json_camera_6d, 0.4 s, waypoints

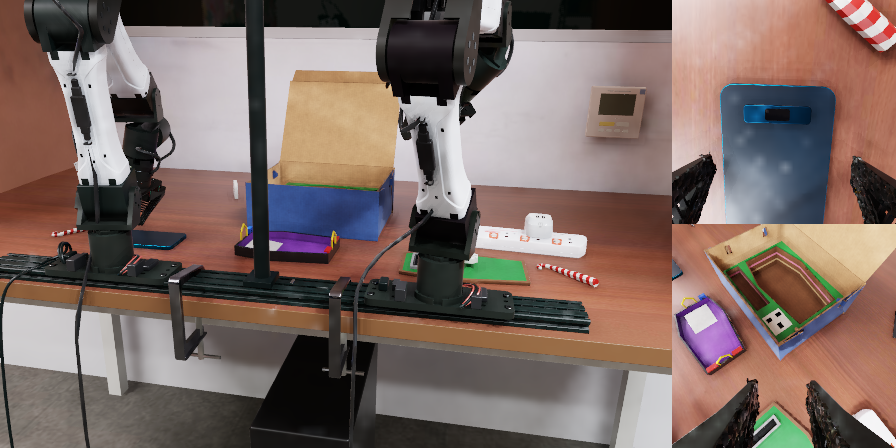R 132 -155 973, -47 46 75, 78 -19 60, 29. L -389 4 1084, -26 90 35, 17 -32 93, 87. Camera 367, 1 -95 -31
{"right": {"position": [0.132, -0.155, 0.973], "rotation": [-0.415, -0.869, 0.270, 0.779, -0.186, 0.599], "gripper": 0.029}, "left": {"position": [-0.389, 0.004, 1.084], "rotation": [-0.950, -0.303, 0.070, 0.170, -0.316, 0.933], "gripper": 0.087}}

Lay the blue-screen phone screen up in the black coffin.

{"right": {"position": [0.131, -0.155, 0.973], "rotation": [-0.419, -0.865, 0.277, 0.779, -0.186, 0.599], "gripper": 0.028}, "left": {"position": [-0.392, 0.019, 1.083], "rotation": [-0.948, -0.305, 0.090, 0.186, -0.301, 0.935], "gripper": 0.088}}
